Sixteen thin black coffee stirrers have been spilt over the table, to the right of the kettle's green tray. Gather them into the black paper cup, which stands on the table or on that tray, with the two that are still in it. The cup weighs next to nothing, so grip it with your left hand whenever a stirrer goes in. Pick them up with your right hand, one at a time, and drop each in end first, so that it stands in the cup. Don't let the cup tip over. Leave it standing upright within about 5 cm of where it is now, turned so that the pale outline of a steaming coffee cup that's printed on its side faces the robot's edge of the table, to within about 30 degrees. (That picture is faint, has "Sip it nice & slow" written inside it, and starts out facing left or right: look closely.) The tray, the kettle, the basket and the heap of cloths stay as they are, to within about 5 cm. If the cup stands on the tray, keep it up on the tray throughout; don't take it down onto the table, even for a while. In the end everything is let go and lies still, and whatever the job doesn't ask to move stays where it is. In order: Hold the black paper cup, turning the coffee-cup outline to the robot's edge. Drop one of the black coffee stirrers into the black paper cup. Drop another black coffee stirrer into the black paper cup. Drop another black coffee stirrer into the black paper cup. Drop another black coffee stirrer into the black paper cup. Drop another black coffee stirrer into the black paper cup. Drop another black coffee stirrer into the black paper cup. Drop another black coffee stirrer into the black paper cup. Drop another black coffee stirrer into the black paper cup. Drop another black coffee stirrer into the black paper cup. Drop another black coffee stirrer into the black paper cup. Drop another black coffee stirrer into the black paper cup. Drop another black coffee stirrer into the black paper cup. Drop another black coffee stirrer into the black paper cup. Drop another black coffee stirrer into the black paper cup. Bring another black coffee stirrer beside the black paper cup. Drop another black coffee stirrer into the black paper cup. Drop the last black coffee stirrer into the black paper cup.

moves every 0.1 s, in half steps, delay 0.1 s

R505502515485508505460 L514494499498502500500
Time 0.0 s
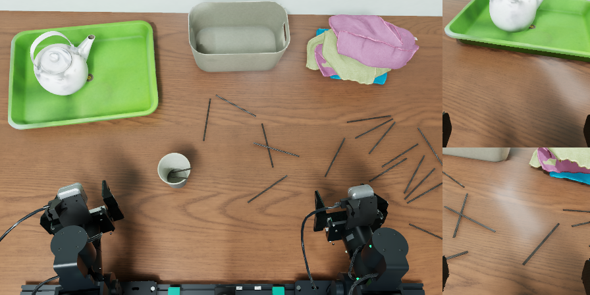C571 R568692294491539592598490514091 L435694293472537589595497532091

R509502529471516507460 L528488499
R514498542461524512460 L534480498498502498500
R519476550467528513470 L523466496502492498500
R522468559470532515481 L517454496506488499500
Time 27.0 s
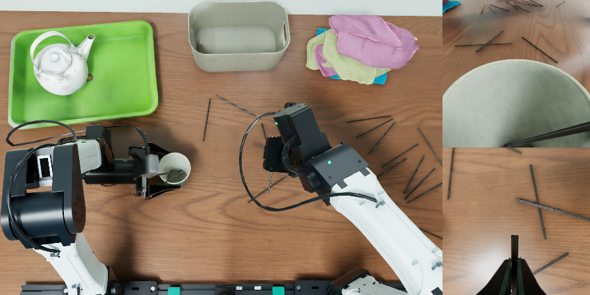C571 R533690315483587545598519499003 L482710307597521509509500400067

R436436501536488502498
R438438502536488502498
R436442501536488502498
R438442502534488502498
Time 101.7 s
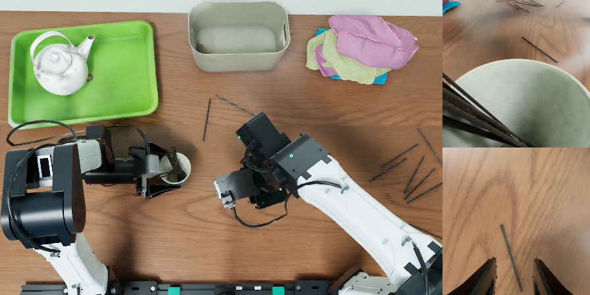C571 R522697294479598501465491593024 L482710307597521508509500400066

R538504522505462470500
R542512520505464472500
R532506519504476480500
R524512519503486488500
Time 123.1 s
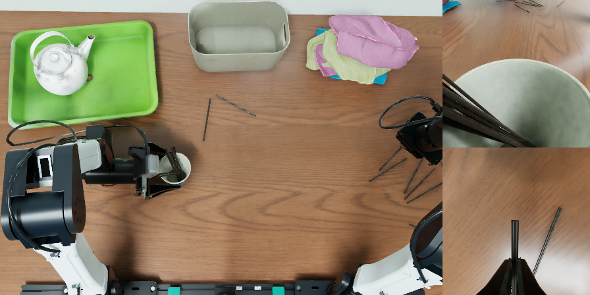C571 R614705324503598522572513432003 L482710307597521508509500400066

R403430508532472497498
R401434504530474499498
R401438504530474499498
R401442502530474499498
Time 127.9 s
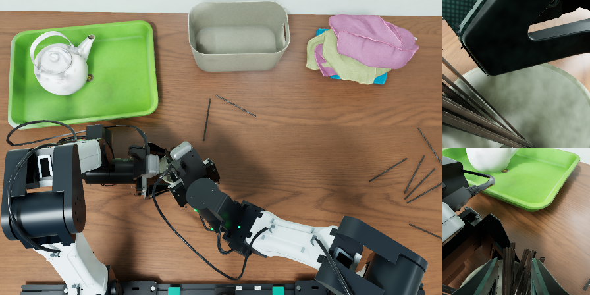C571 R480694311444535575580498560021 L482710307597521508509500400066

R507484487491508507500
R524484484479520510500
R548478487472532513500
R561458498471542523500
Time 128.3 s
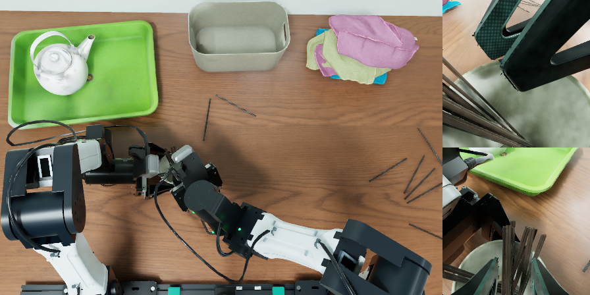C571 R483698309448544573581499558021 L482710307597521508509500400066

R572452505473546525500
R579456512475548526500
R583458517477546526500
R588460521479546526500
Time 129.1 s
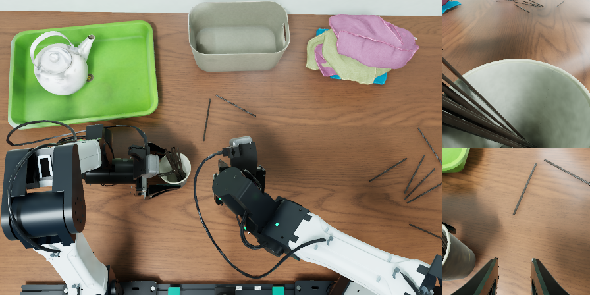C571 R510694309474563573597517520021 L482710307597521508509500400066

R581482510482530518500
R584486509480528516500
R584488507480526514500
R582488507482526514500
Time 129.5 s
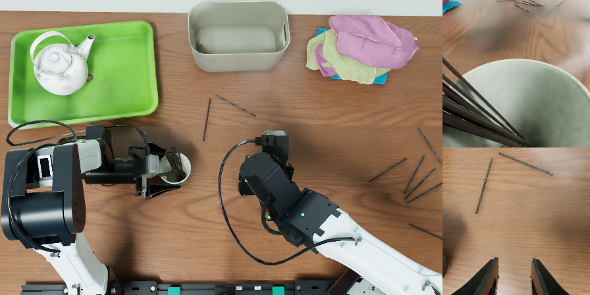C571 R525694311483571568598521502021 L482710307597521508509500400066

R580484508484524514500
R580482508484524514500
R577482510484522514500
R573476514486522515500
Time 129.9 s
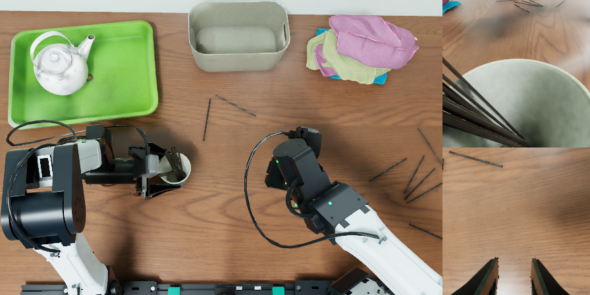C571 R541696311491579560596523484021 L482710307597521508509500400066

R571468517489520513500
R570464521491518511500
R570466523493516511500
R572472522491516509500
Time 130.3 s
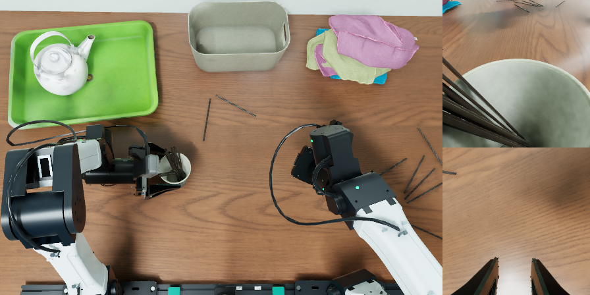C571 R555696312496585552591524467021 L482710307597521508509500400066

R574478520487516509500
R576478522487516507500
R576478524489516507500
R578478524487516507500
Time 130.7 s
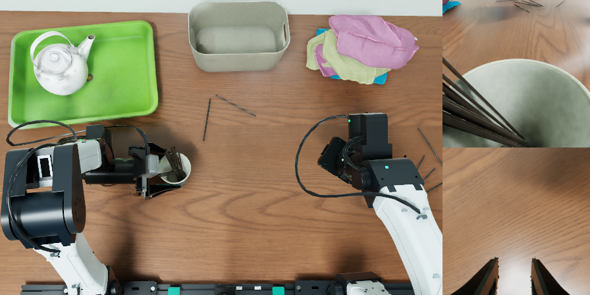C571 R570696314500591542585522453021 L482710307597521508509500400066

R580480522487518507500
R582480525487518507500
R582482523487520505500
R580482522487520505500
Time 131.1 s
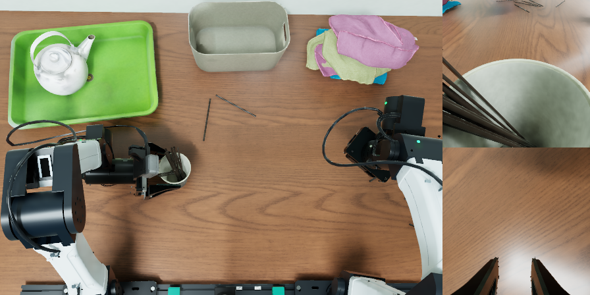C571 R584696316502595531578518440021 L482710307597521508509500400066

R582484521485522505500
R586484521483524504500
R588488521481526504500
R590490521480530502500
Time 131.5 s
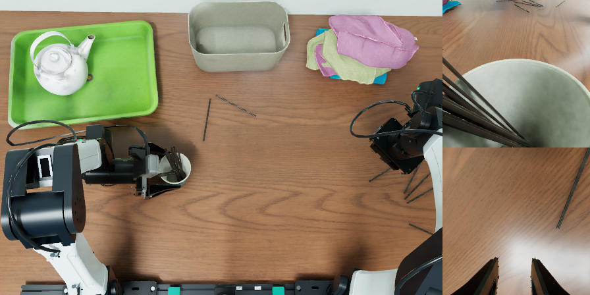C571 R597697317501598517568512428021 L482710307597521508509500400066

R592494520480528500500
R595498518484526498500
R589498513486526497500
R572496507490520497500
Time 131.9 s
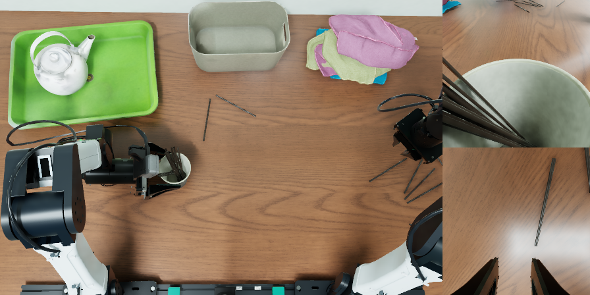C571 R610699320499600505558504419021 L482710307597521508509500400066

R550506503496514496500
R534514500499508494500
R526518497498506496500
R521524492498506498500
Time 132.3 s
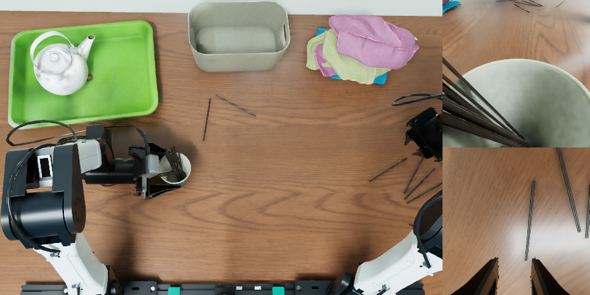C571 R617700321500600503554502416021 L482710307597521508509500400066

R517522488496504498500
R514520485494504499500
R511518489
R511522489
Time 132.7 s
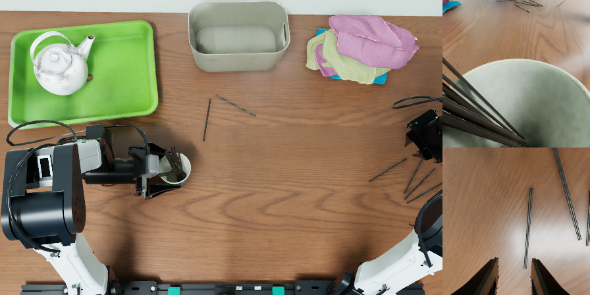C571 R618703321500600503552502415021 L482710307597521508509500400066

R511524487
R511524487
R511516487
R511510489
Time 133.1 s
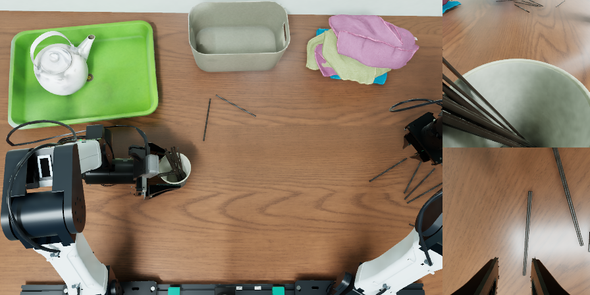C571 R618706321500600502552502415021 L482710307597521508509500400066

R511506489
R511506491
R509506491
R509506491
R509504493
R505502494
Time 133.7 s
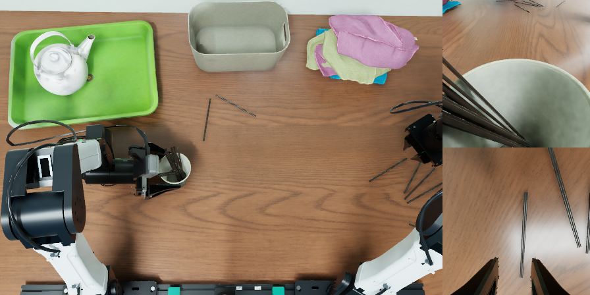C571 R619707320500600502552501414021 L482710307597521508509500400066

R502500496
hold
hold
R504530500
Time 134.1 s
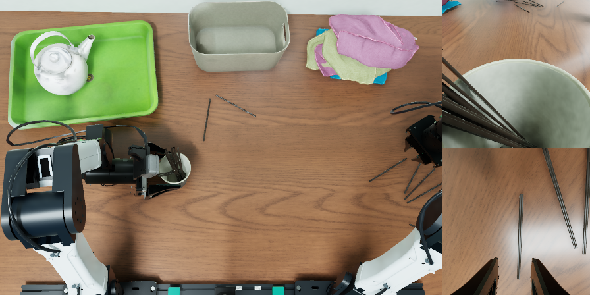C571 R620707319501600501552500414021 L482710307597521508509500400066

R510554501
R508554497
R503552494
R502542500
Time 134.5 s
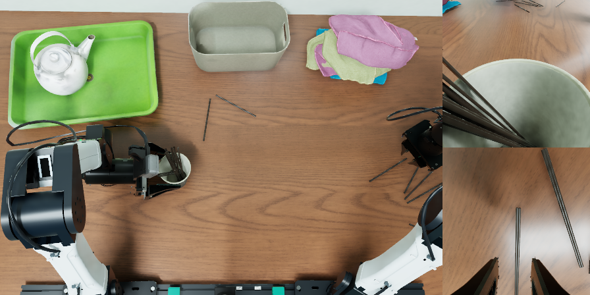C571 R621715319501600501551500414021 L482710307597521508509500400066

R500536500
R498534498
R498528500
R500522500
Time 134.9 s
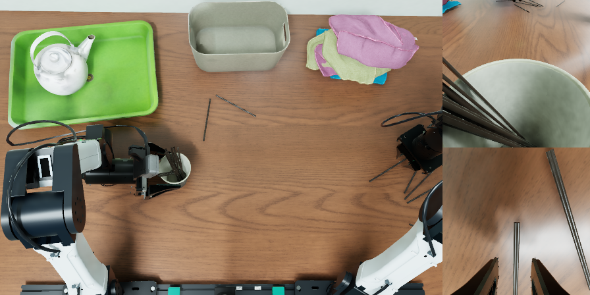C571 R621721319501600501552500414021 L482710307597521508509500400066

R498520500
R500518500
R498516500
R498516498
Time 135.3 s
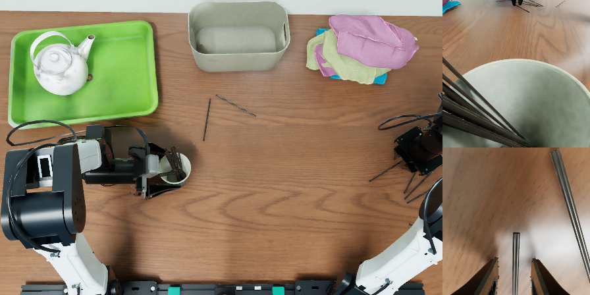C571 R621724319501600501552500414021 L482710307597521508509500400066

R496514498498500502500
R496516496
R496516496
R496516496
R496516496
R496516496498500502478
R496516496498500502478
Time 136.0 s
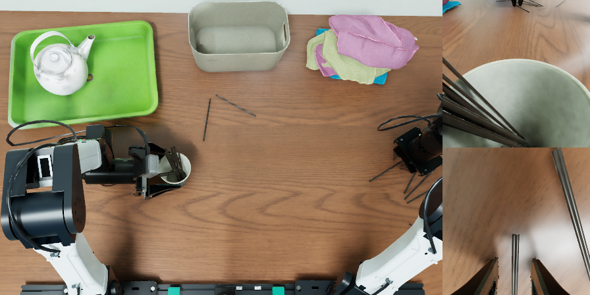C571 R621725319501600501552501414014 L482710307597521508509500400066

R497516492494500501494
R495516489494500501500
R495516491494500501500
R495516491494500501500
R497516492494500501498
R497516490494500501498
R497516492494500501498
R497516492494500501498
R497516492494500501498
R497516492494500501498
R497516492494500501498
R497516492494500501498
R497516492494500501498
R495516491494500501498
R495516491494500501498
R497516492494500501498
R497516490494500501498
R497490494496500502498
R498464496498500500498
R502424500510490497498
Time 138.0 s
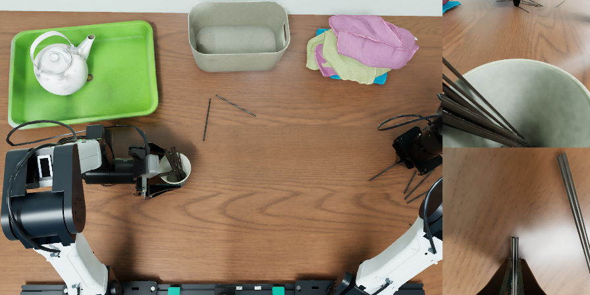C571 R621725319500600501552501414003 L482710307597521508509500400066

R507386513525478493498
R478366522541468488498
R441364524549462489498
R414390515543462494498
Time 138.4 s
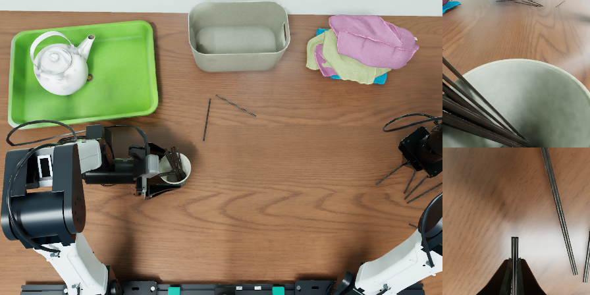C571 R620714316503600507559504419003 L482710307597521508509500400066

R403414520536462498498
R404426518534466498498
R406430516534470498498
R406428516534472498498
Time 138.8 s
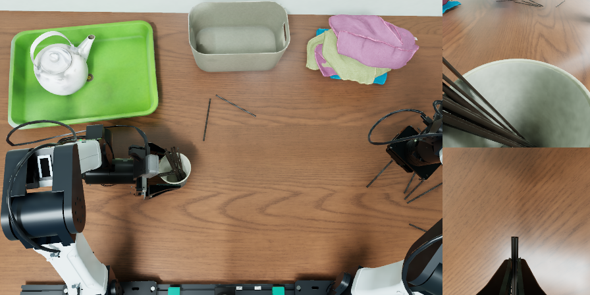C571 R607704316503598522572513432003 L482710307597521508509500400066

R406430514532472499498
R404434512532474499498
R402436510532474501498
R403436508530476501498
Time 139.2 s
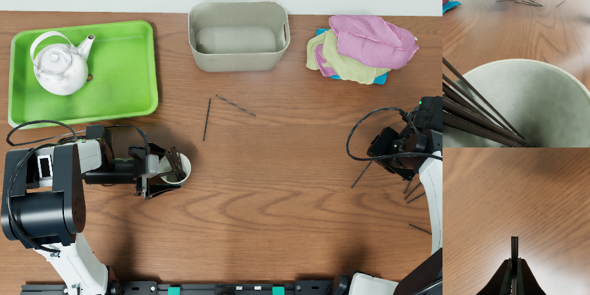C571 R593698316502594534582518445003 L482710307597521508509500400066

R403440508530478503498
R403442508530480503498
R405444504528482503498
R405444500528484503498
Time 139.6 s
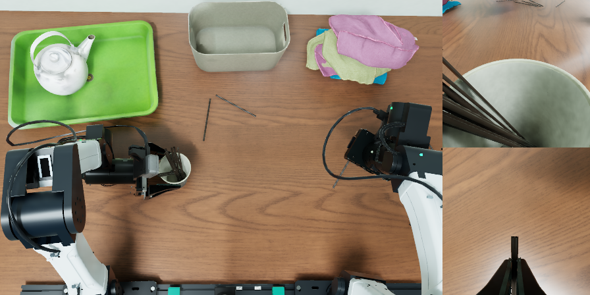C571 R578692317497590544589522460003 L482710307597521508509500400066

R407446500528484501498
R412448499528486501498
R414450497526486501498
R414450497526486501498
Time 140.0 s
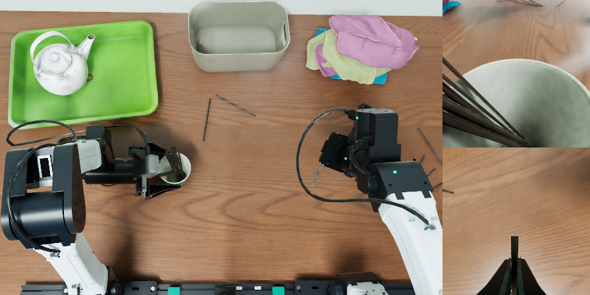C571 R563688317492584553593525475003 L482710307597521508509500400066

R414450497526486503498
R414452495526488503498
R414452495526488503498
R416452493526488503498
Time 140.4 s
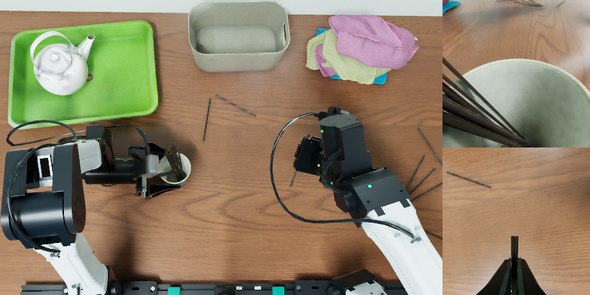C571 R548684316487579560596525489003 L482710307597521508509500400066

R418452493526488503498
R418456493526486503498
R418458493526486503498
R416464493524484502498
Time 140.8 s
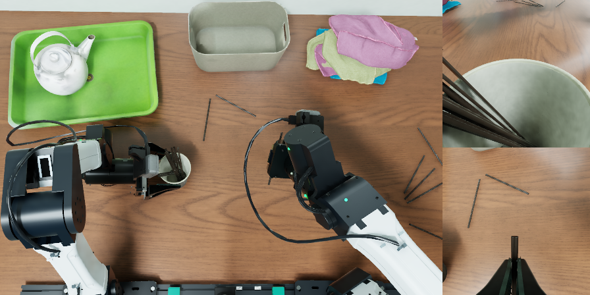C571 R534680315480571568597524503003 L482710307597521508509500400066

R416468493522484500498
R416468493522484500498
R414466493524482500498
R412460493526480501498
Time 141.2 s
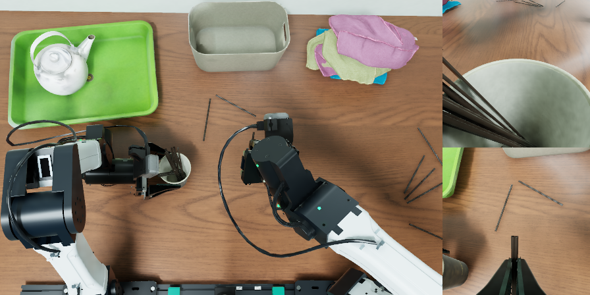C571 R520679315474564572596522516003 L482710307597521508509500400066

R412460493526478499498
R410460493528476499498
R408456494530474499498
R414454493528474499498
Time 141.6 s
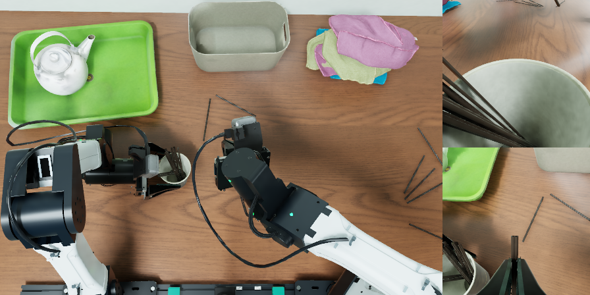C571 R505678314465555576594518529003 L482710307597521508509500400066

R412458491528472497498
R406454492532468499498
R403454490536464498498
R403458488539460496498
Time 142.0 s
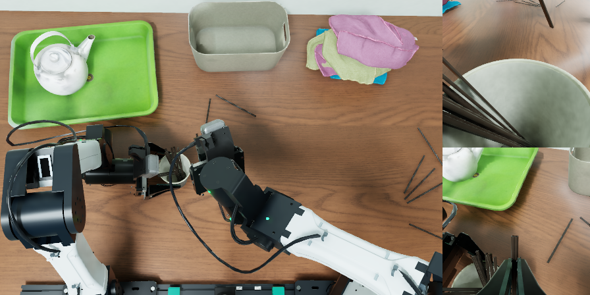C571 R492678314456545577589511544003 L482710307597521508509500400066

R405474484531464495498
R407490482525468495498
R434514481514478497498
R460524482510484503498
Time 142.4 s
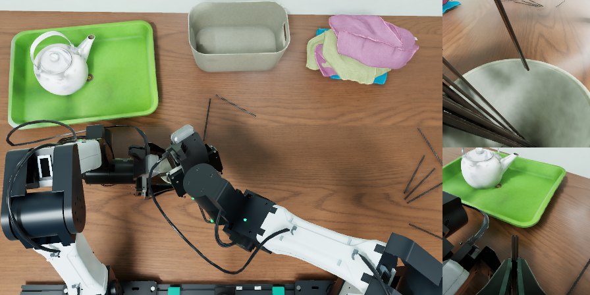C571 R480680314447537576582500557003 L482710307597521508509500400066

R482536480506488505498
R494560477502490502498
R496552477500490500498
R496534477500492502498
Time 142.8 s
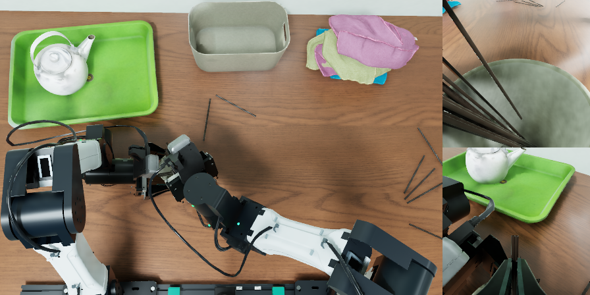C571 R480690313445534576581498559003 L482710307597521508509500400066

R490504483502492504520
R485488486501492506520
R481482486501492506513
R481478488501492506500
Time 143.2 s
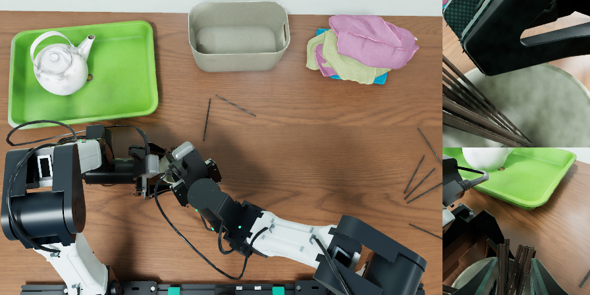C571 R481695312445535576580497559021 L482710307597521508509500400066

R481478488501492506500
R481478486501492506500
R504478484487504507500
R528480483475516505500
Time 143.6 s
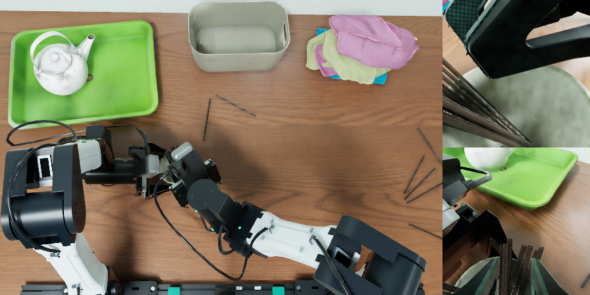C571 R481696311445537575580497560021 L482710307597521508509500400066

R555466492471528511500
R566446503474536519500
R575446512478536522500
R583454519478536520500
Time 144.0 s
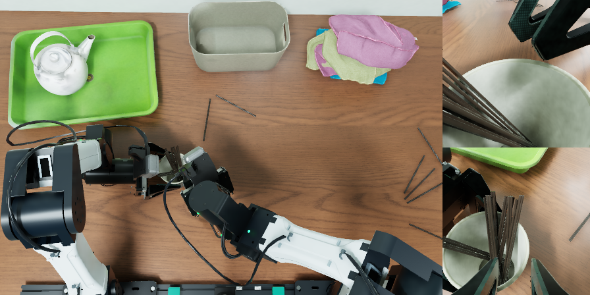C571 R490697306454553571584502553021 L482710307597521508509500400066

R588462521478536516500
R589474515478532514500
R587476513480528514500
R587480511480526514500
